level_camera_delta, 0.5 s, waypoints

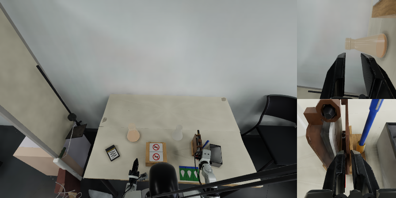R 355 1001 420, 10 44 89, 99 4 -13, 8. L -81 960 351, 16 -9 98, 1 100 9, 21. Camera 1077, 0 73 68, 100 1 0

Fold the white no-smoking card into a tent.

R502495500502500499499 L500500500500500500499
